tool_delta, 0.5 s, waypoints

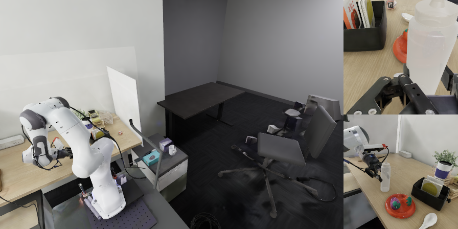R -738 881 983, 62 43 65, 72 0 -69, 48. Camera 958, 0 48 88, 100 0 0

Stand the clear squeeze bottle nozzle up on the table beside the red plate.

R499498500499501500461
